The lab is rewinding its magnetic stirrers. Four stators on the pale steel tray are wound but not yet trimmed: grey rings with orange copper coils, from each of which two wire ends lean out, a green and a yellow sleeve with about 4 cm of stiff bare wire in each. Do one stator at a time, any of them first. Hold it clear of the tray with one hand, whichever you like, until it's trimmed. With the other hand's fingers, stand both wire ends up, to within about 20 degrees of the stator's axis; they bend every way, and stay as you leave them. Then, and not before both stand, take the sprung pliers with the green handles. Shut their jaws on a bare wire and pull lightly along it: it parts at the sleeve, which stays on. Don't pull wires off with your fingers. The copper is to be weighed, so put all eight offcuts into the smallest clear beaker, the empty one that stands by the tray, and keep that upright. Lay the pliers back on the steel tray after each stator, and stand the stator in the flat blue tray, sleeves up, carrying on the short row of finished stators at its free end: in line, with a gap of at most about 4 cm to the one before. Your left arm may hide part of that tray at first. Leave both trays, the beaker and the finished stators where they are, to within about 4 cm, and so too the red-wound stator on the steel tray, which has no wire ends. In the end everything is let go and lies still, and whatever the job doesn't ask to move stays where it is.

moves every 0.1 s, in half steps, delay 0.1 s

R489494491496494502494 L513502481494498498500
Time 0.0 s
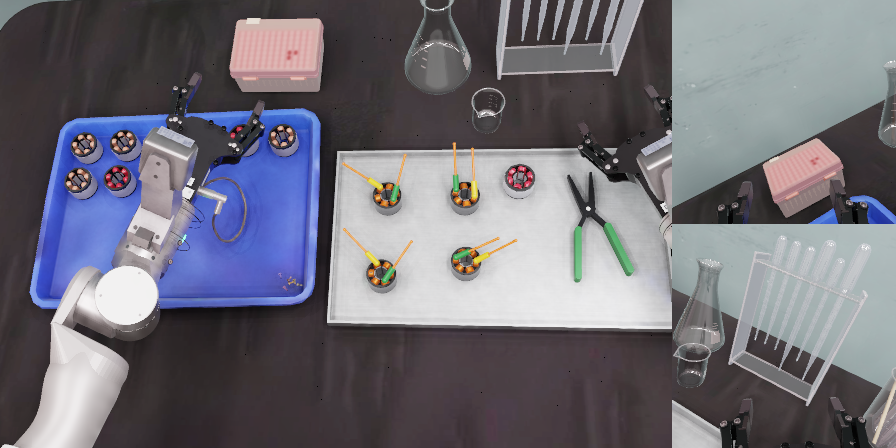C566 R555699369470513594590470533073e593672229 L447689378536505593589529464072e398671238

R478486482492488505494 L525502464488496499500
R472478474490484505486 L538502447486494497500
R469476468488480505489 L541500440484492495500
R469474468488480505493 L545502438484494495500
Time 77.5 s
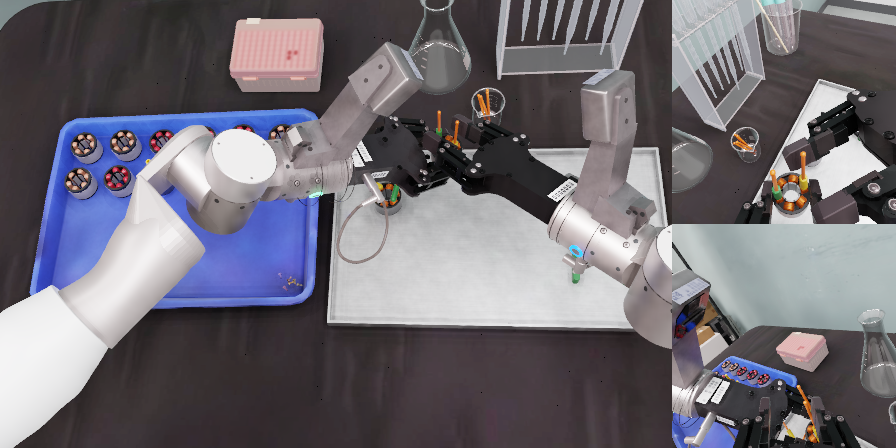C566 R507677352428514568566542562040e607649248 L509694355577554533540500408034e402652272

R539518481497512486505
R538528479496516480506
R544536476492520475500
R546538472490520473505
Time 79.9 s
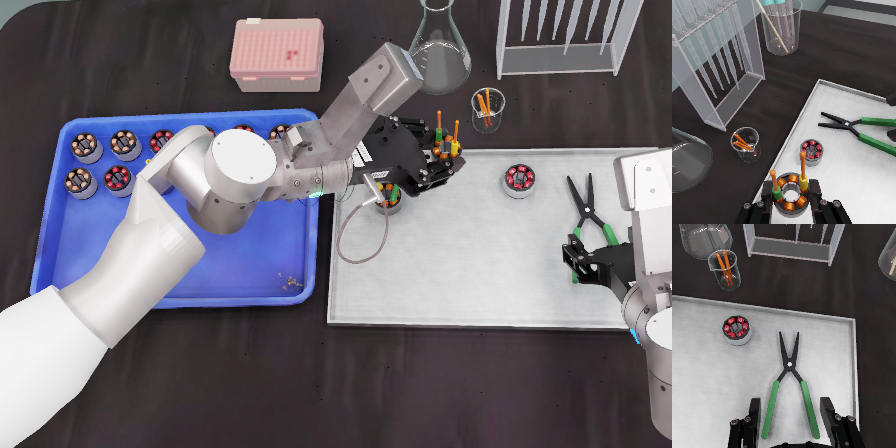C566 R547704333493571570600500509057e614643239 L509694355577554533540500408034e402652272

hold
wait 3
R500512506
R501524512500502500500
R499540514
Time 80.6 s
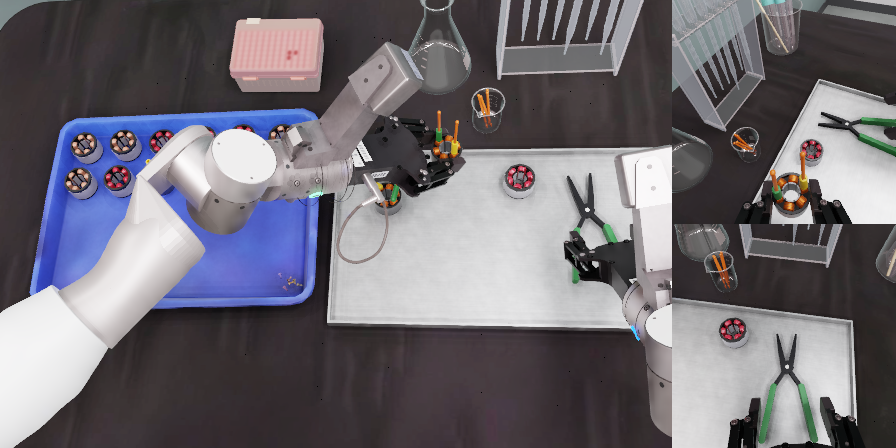C566 R548705334494571571600500509057e614644239 L509694355577554533540500408034e402652272

R497550512500502502500
R498550506
R498544502
R498526500498500498479
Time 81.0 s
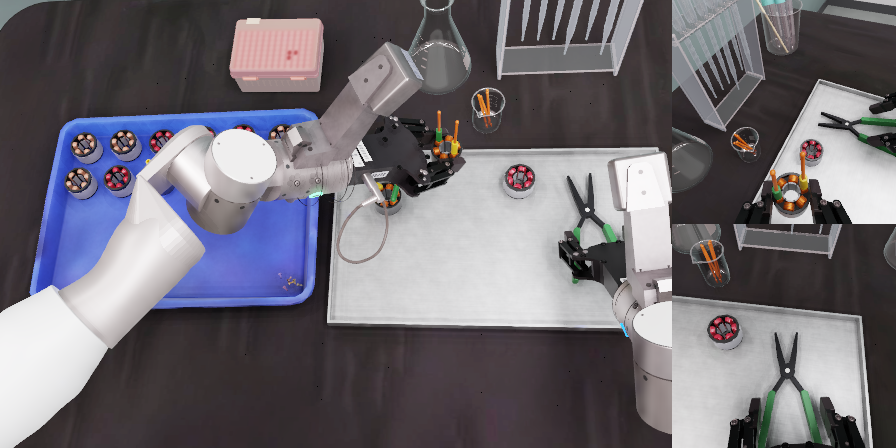C566 R548713337494570571600501507057e612647241 L509694355577554533540500408034e402652272

R498510496498500498479
R498504496500500500486
R500504498500500500493
R500504498498500500493
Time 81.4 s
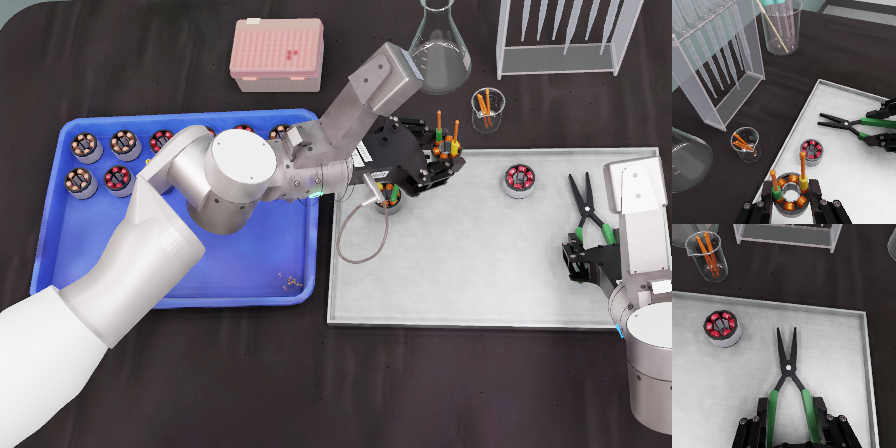C566 R548715337495570571600500507044e611648241 L509694355577554533540500408034e402652272

R500504496498500500494
R500480498500500500504
R500458498
R492420501502494502500
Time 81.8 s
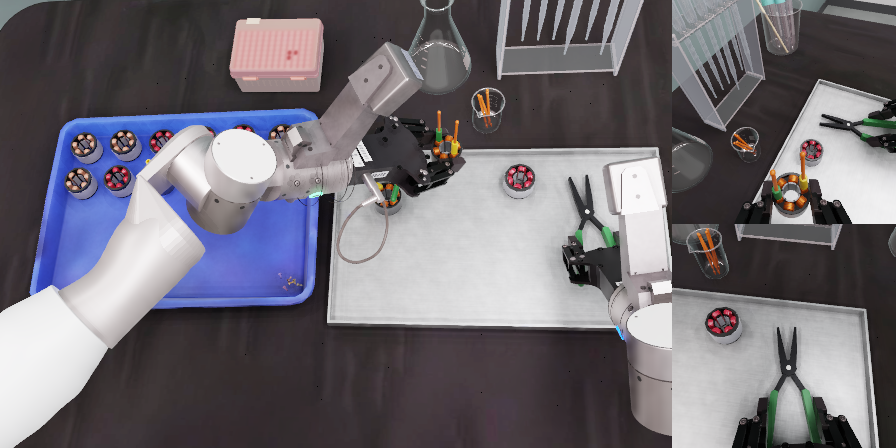C566 R548714336495571570600500507044e611647241 L509694355577554533540500408034e402652272

R484396501502490502500
R468396501502480504500
R450408498505470508500
R443422495503466508500
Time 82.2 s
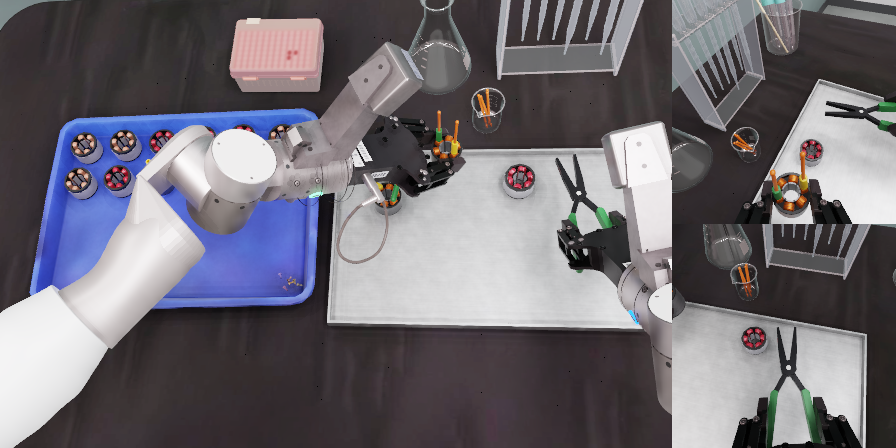C566 R542697334485572568598503519044e614641241 L509694355577554533540500408034e402652272

R443430495501464508500
R444434499501464508500
R446434500500468506500
R458446503502476504500
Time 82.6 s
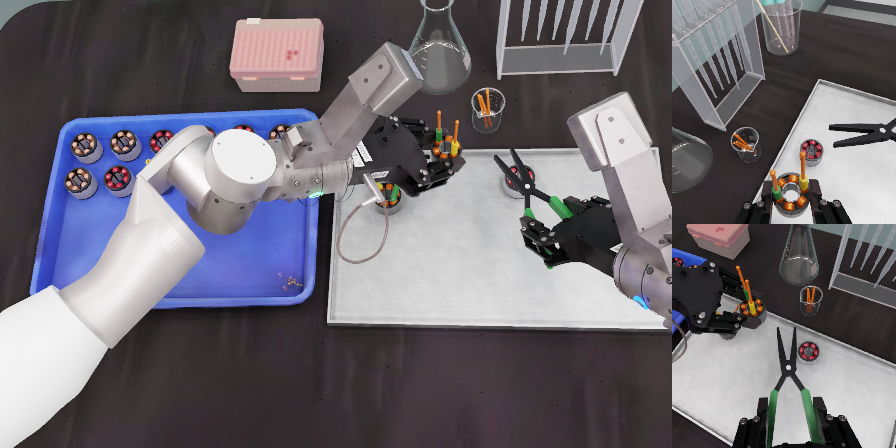C566 R529685332464571560589509544044e616636242 L509694355577554533540500408034e402652272

R464456505502480506500
R482476505500490502500
R496488506e496508502
R498494504e498508498
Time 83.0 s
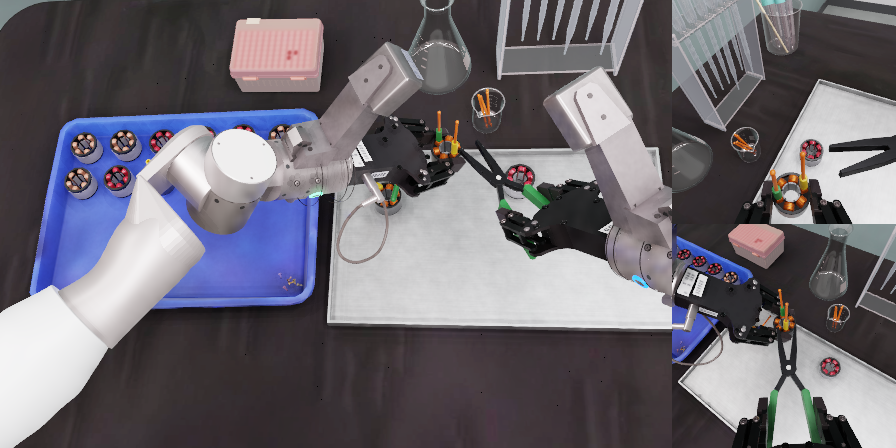C566 R524678332456571555584511554044e615635244 L509694355577554533540500408034e402652272

hold
hold
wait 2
R493494515
R486490525
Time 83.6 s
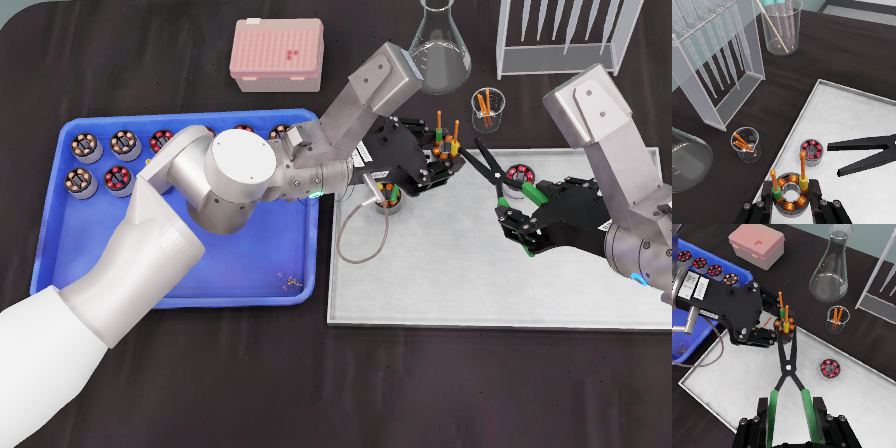C566 R523678332456571555584511554044e615636245 L509694355577554533540500408034e402652272

R482490530
R482492528
R489496517502500500490
R494498504
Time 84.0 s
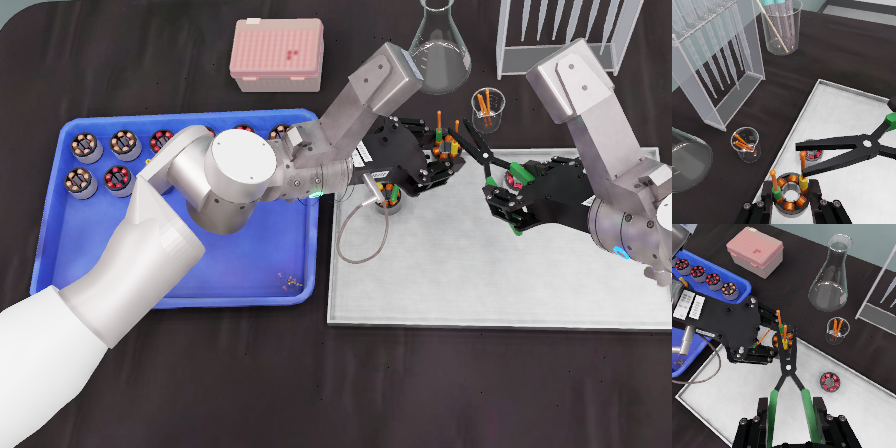C566 R521677337456570556584511553043e612638249 L509694355577554533540500408034e402652272

hold
R498498500500498500460
R498498500500498500460
R500498500500500500466
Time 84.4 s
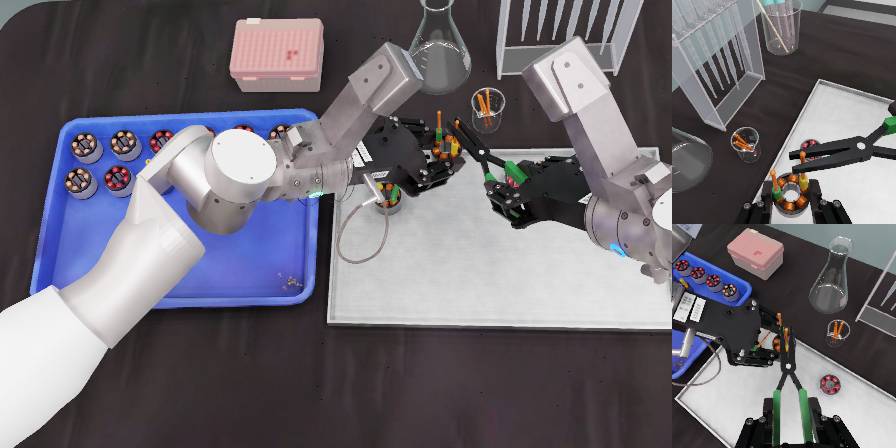C566 R520677338456570556584510554032e612638250 L509694355577554533540500408034e402652272

R500500500500500500471
R500500500500500500471
R500500500500500500471
R500486502
R502472502
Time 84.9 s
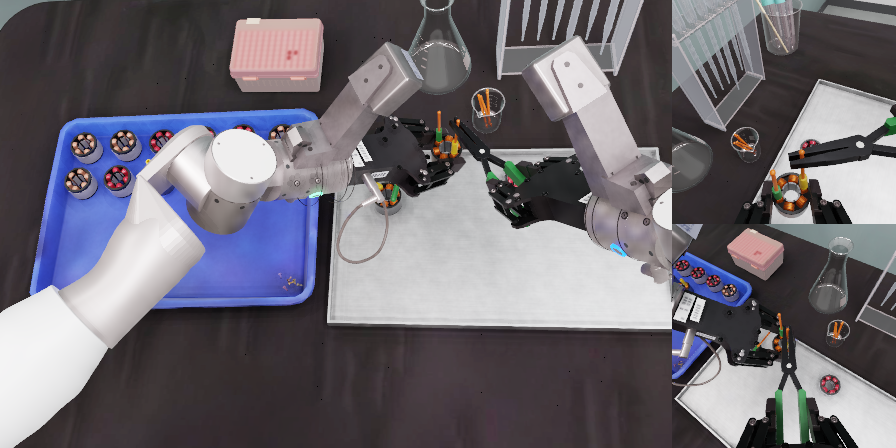C566 R520677338456570556584510554029e612638250 L509694355577554533540500408034e402652272

R502462504
R500458506
R505466512
R508470519
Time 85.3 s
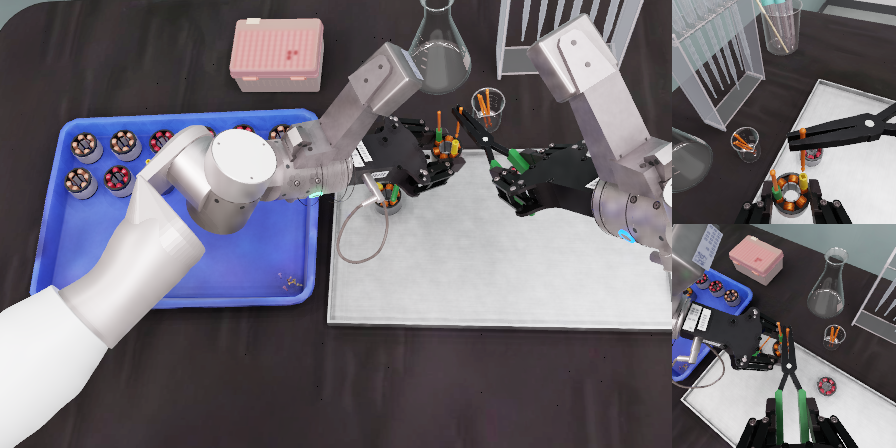C566 R521671338456571555584510554029e611636252 L509694355577554533540500408034e402652272

R515500537498500496490e496482520
R520524553497500492490e490484527
R517520539
R515520537498500496490
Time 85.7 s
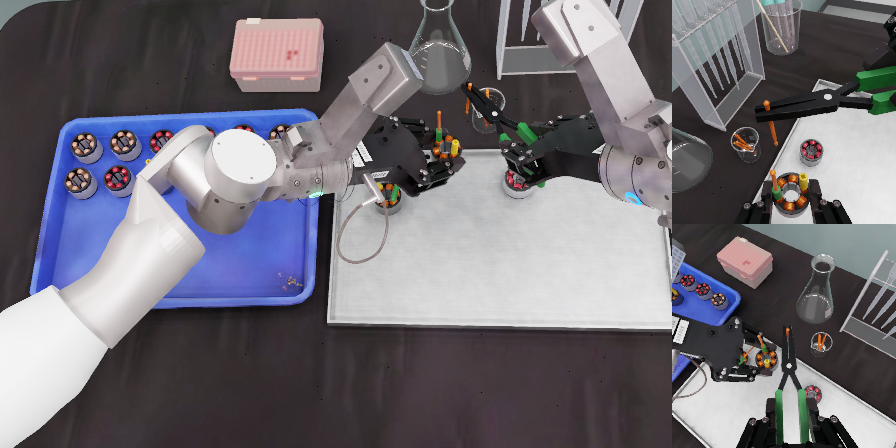C566 R524671346458572555584508554029e610634255 L509694355577554533540500408034e402652272

R518530549498500494490
R525540556497502492490
R518540549498500494490
R515538541496500494490e486484525
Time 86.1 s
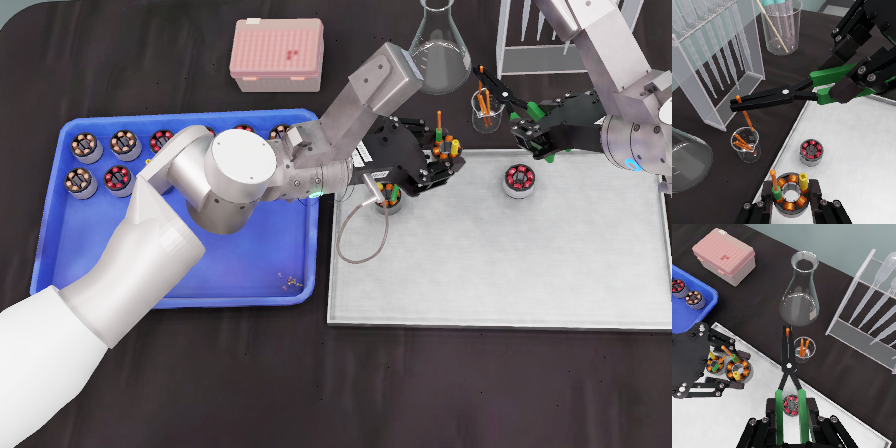C566 R528678355461575554584505554029e607634259 L509694355577554533540500408034e402652272

R511532533496500494490e488482523
R510520527500500494490
R508514521
R503518512498500496490
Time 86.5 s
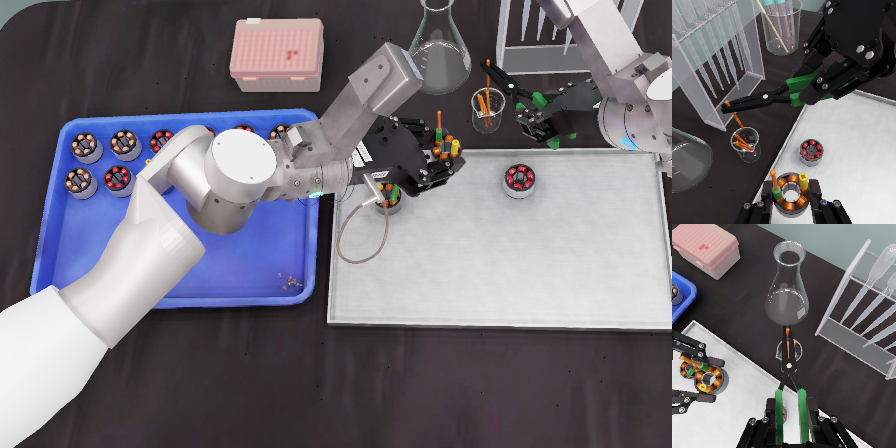C566 R530684361464577553584503554029e605632263 L509694355577554533540500408034e402652272

R502518506
R498516502498498496490
R500516502e497488508
R500514502498500498490e497488508
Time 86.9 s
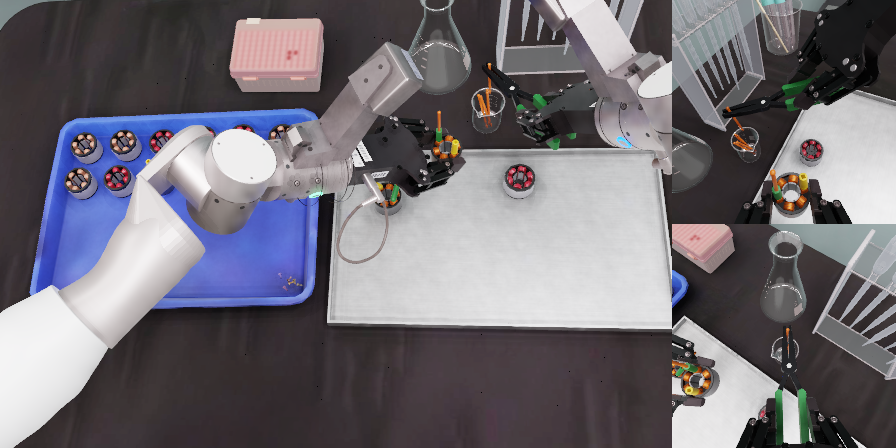C566 R531687363466579551584501554029e603632265 L509694355577554533540500408034e402652272

R502512504498500496490
R500510504
R498506500
hold
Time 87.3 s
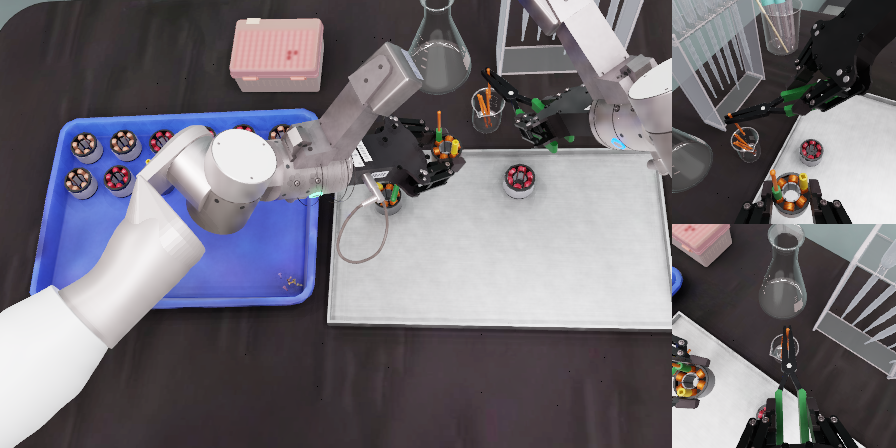C566 R531690363467580550584500554029e602631266 L509694355577554533540500408034e402652272

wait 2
R500520500
R502540500502500502490
R502556494
R503558492500500502490
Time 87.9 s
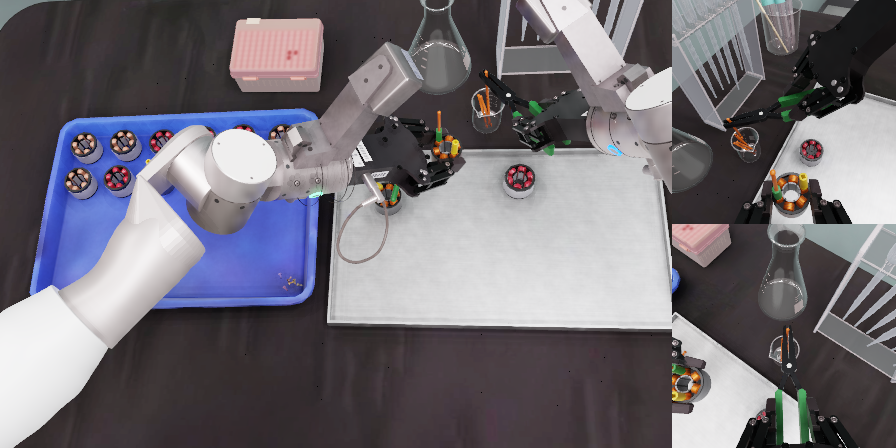C566 R530694364466579552584500554029e602632266 L509694355577554533540500408034e402652272

R504536496500500502514
R504516496500500500508
R504502500500502500506
hold
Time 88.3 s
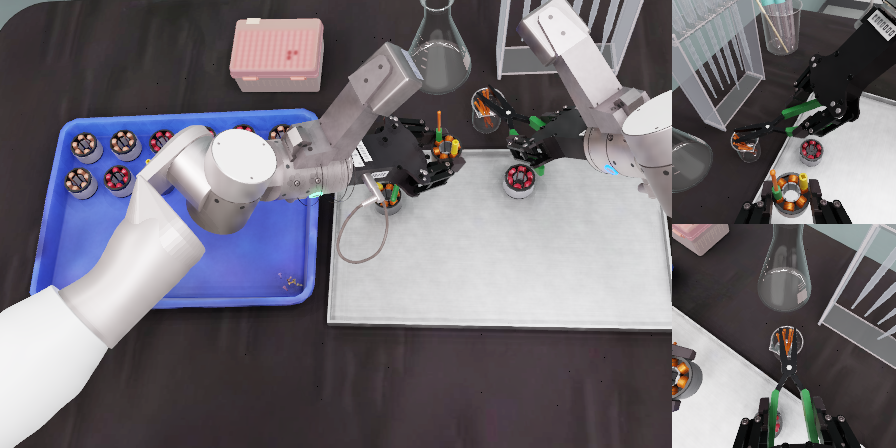C566 R531699363466578552584500554041e602635265 L509694355577554533540500408034e402652272

hold
hold
R500478496500500500506
R500456496
R488436475506500502500
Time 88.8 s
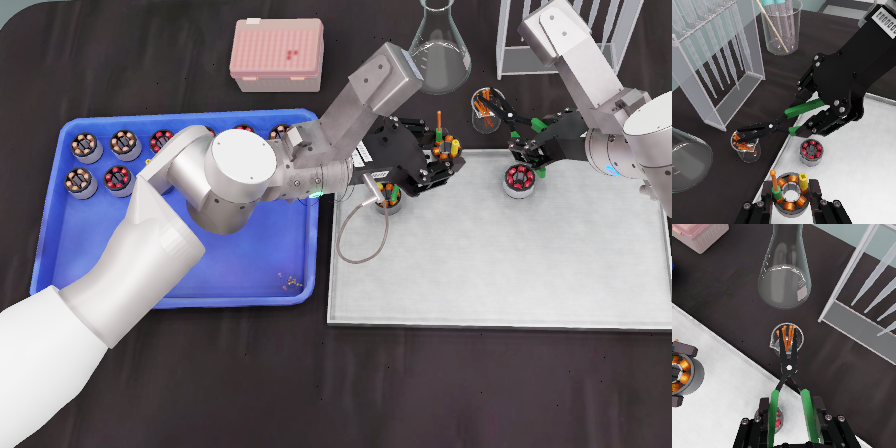C566 R531698362466579552584501554042e603634264 L509694355577554533540500408034e402652272

R478430452508500505500
R473448436509498507500
R477466436508500505500
R477474434506500505500
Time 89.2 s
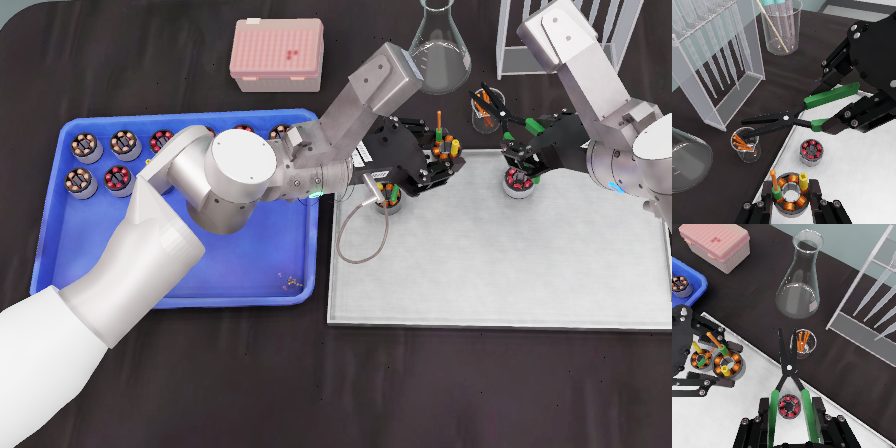C566 R527686353464574556584500554042e608633259 L509694355577554533540500408034e402652272

R483482457
R484482457504500504500
R482476447506500504500
R480480449504498504500
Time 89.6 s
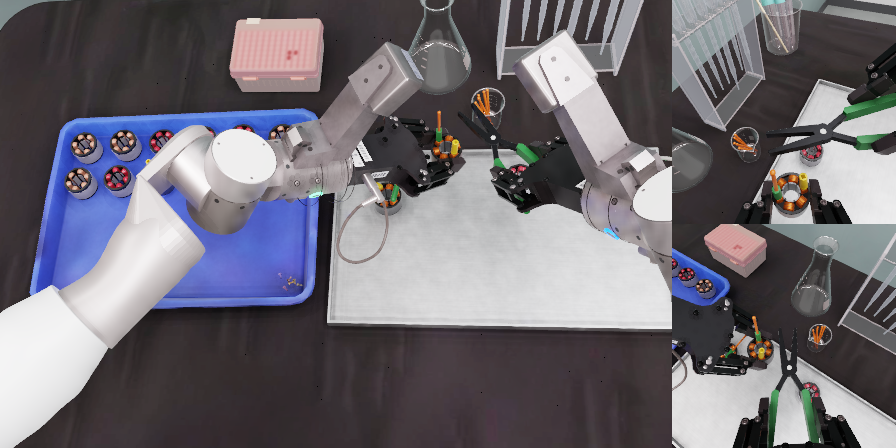C566 R523681343462571559584501554042e611633254 L509694355577554533540500408034e402652272

R478484478
R472482498502500502500
R471486510e482518522
R476490520e480516522
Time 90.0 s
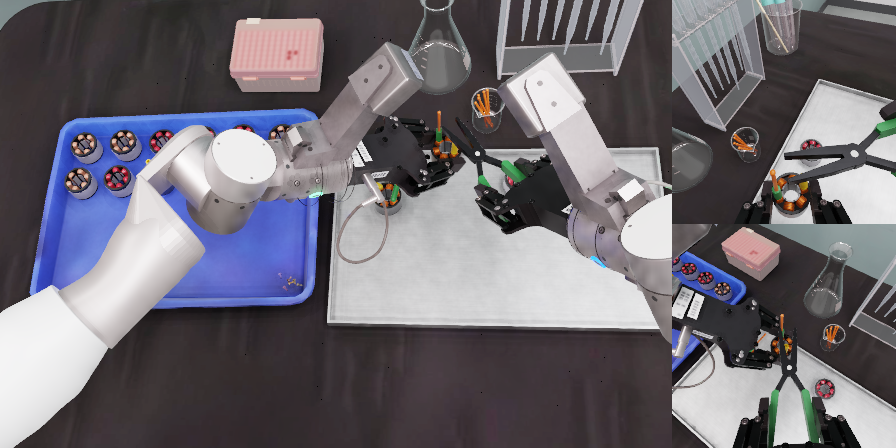C566 R518678339460569560584501554042e611633254 L509694355577554533540500408034e402652272

R489500515500502500490
R496500506
hold
R500498502500500500461
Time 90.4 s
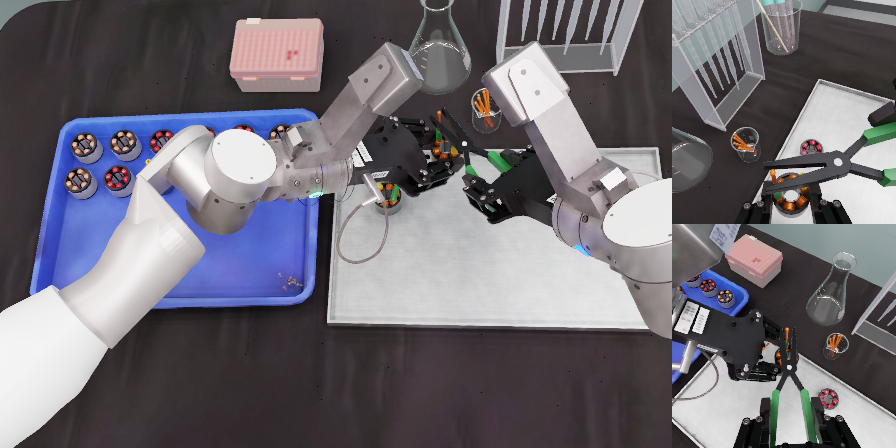C566 R516677341460569561584501554039e609635256 L509694355577554533540500408034e402652272

R500500502500500500462
R500500502500500500468
R500498502500500500471
R500498502500500500471
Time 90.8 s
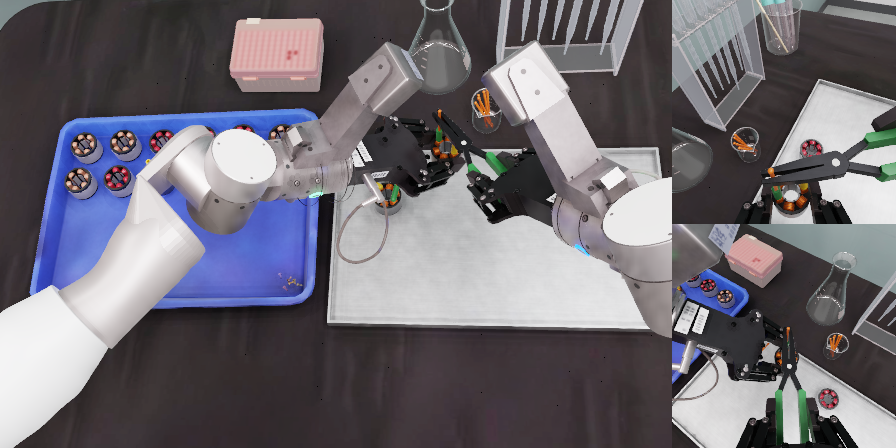C566 R516677341460569560584501554029e609635256 L509694355577554533540500408034e402652272

R500500500500500500471
R500486500
R500472500
R500460502
R500458502
R505466508
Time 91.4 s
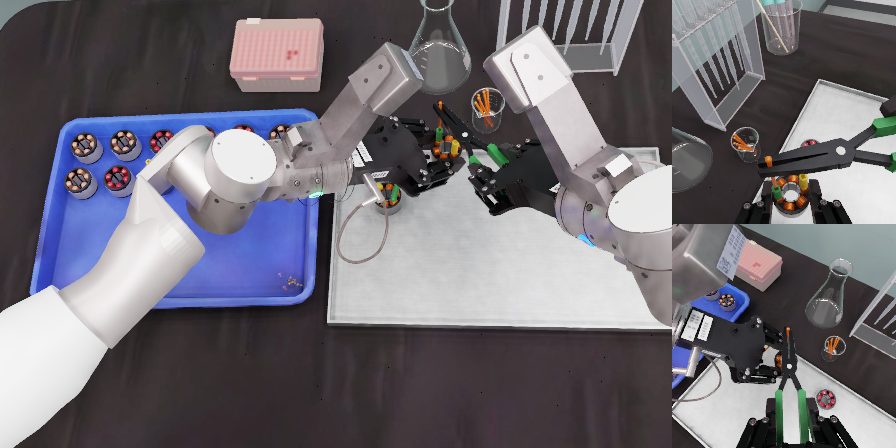C566 R516672341460569560584501554029e609634257 L509694355577554533540500408034e402652272

R509472513
R523500530498500498490
R532524548496500496490
R525524534
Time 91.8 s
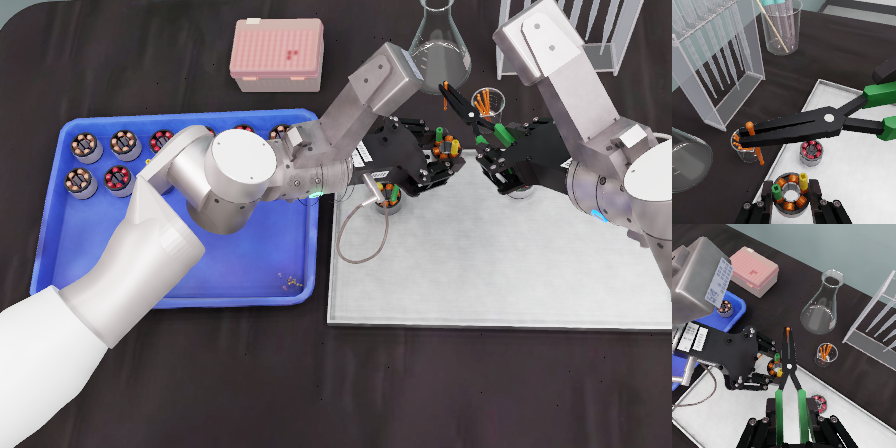C566 R519670345460570559584501555029e609632258 L509694355577554533540500408034e402652272

R523526532496502498490
R527532542496500496490
R538540551496502494490
R532540544494500496490
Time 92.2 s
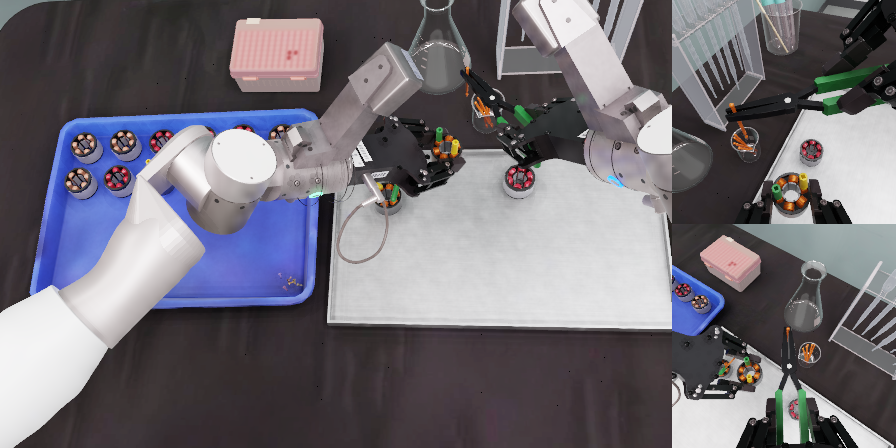C566 R525676353462573558584501554029e608632259 L509694355577554533540500408034e402652272

R525538536494500496490
R521532530
R514526523498500496490
R511520517e493488513
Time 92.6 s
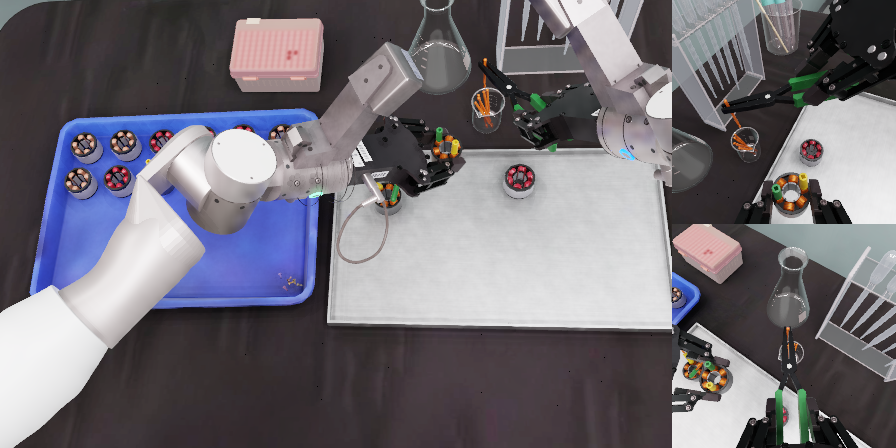C566 R530683360464575555584501554029e606632262 L509694355577554533540500408034e402652272

R503518510496500498490e495488510
R502516504
R498516502498498498490
R500516502
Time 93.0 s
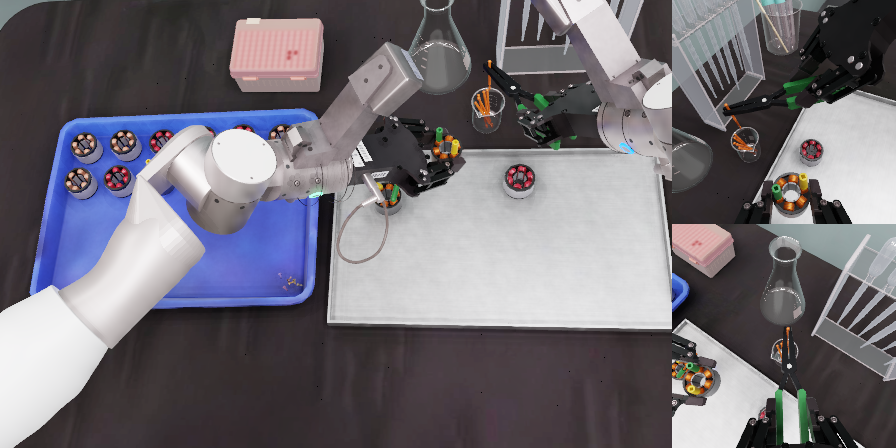C566 R531686362465577554584501554029e605631264 L509694355577554533540500408034e402652272

R500516502498500498490
R500516502
R500514500498500498490
R500510498
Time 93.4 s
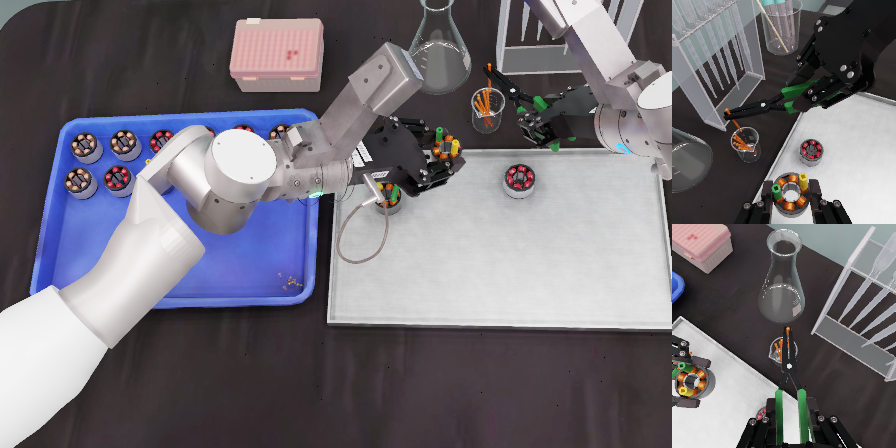C566 R531689363466578553584500554029e604631264 L509694355577554533540500408034e402652272

R498506498
R498504498
R500504498
R500504496
R500504498
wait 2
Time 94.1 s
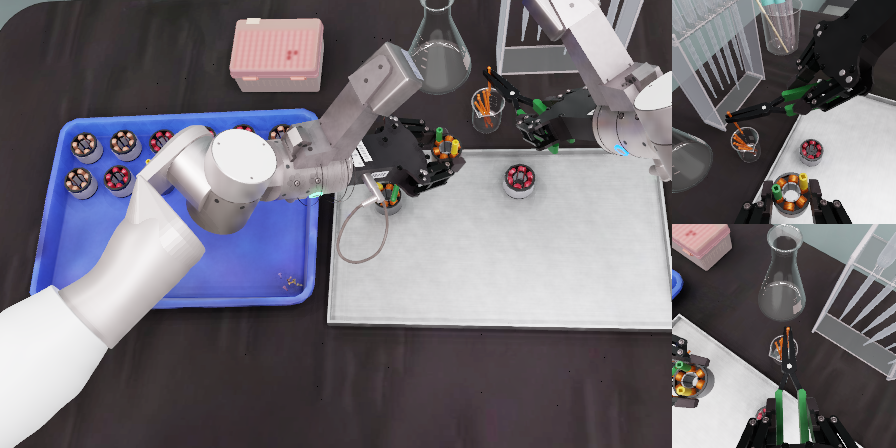C566 R531690363466578553584500554029e604632265 L509694355577554533540500408034e402652272

hold
R500520498
R500540498504500502490
R500554496504500504490
R503556492502500504490
R506534496500500502514
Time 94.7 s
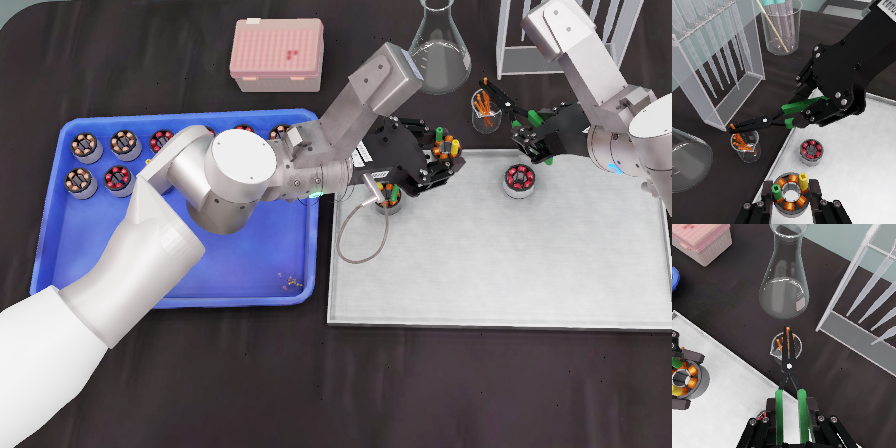C566 R530697363464576555584500554029e604634264 L509694355577554533540500408034e402652272

R504514498500500500509
R502500502500502500506
hold
R500498502500500500495
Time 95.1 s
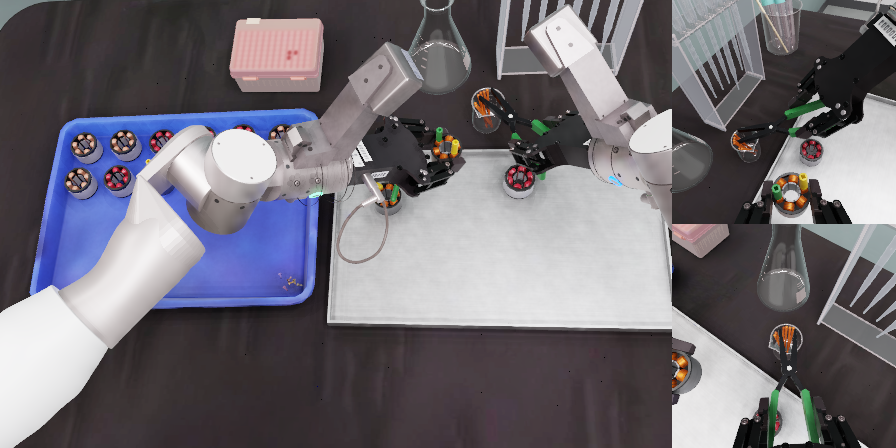C566 R531700362465576555584500554042e604635263 L509694355577554533540500408034e402652272

R500498502502500500495
R502488500502502500505 L488502503500492500490
R504478496 L474502504500484500490
R505474492500504502500 L456502504498474500490
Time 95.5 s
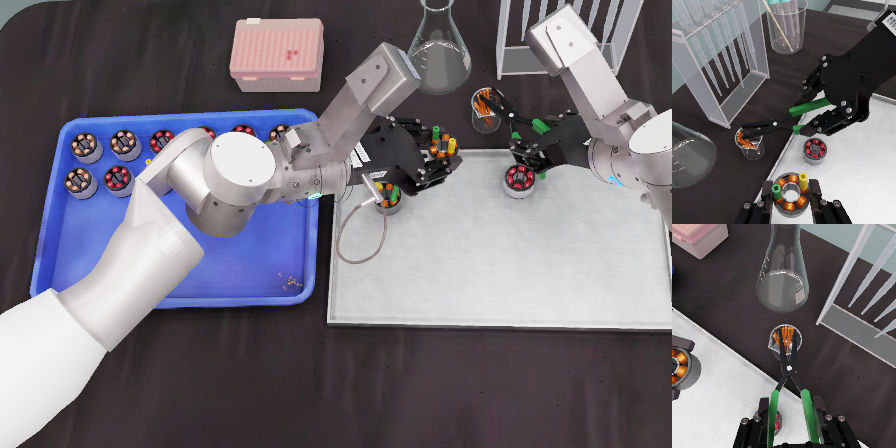C566 R531699362465576555584500554042e604635262 L508694356575554537544500410034e401653271

R507474493502506502500 L446502504500468500490
R511484485504508502500 L440502505500466500490
R514496477504512502500 L440504503498464500490
R518506468502516502500 L438502503500464498490
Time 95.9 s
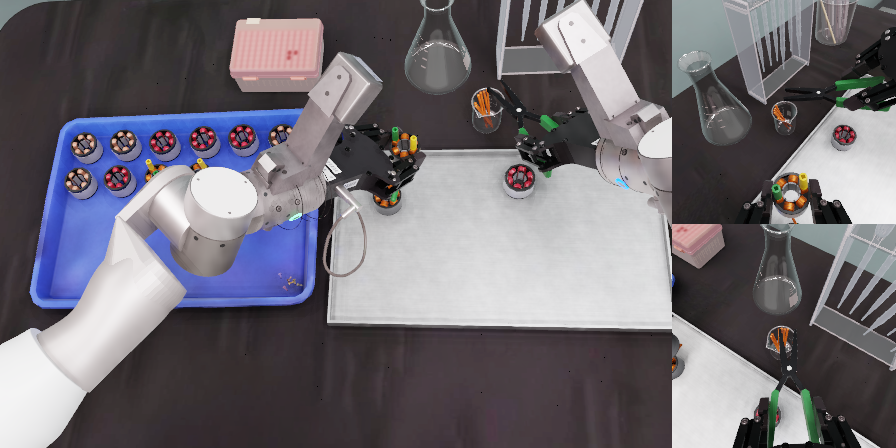C566 R533695360467574559587500549042e607635260 L496695358564555553564501423034e397657263

R519508464502516502500 L440502501500464498490
R521510460504516504500 L438504503500462500490
R523514458504518504500 L442502503500464498490
R525516456504520502500 L442502503500464498490
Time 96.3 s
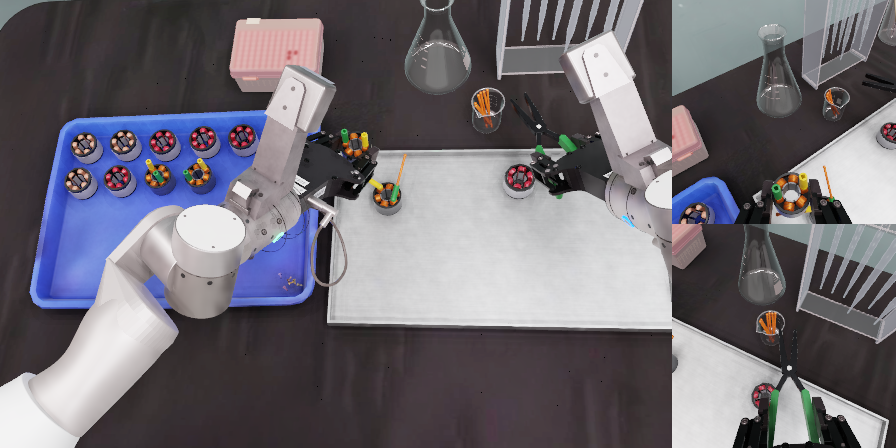C566 R537696354474571565593500538042e610637253 L482695360547555569583501444034e395662255

R523516456504520502500 L440502505500464498490
R523516456504520502500 L442502503498464498490
R523516456504520502500 L440504505498462498490
R519522460502518502500 L442502505500464498490
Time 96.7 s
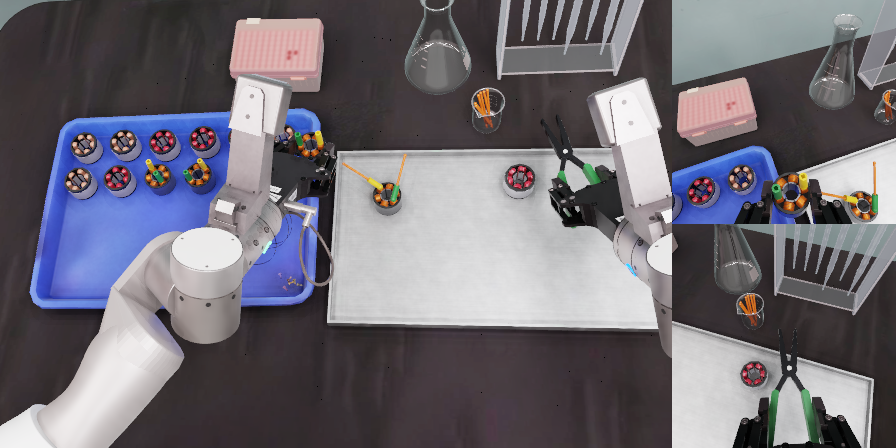C566 R542698346484568572597499523042e613639247 L469696361526555579595501468034e398667249

R517528463502516502500 L442502505500464498490
R517532465502514502500e502522476 L440502505500462498490
R517534466502514500500e500522478 L442502505500462498490
R512554475500510500500 L442508505500464498490
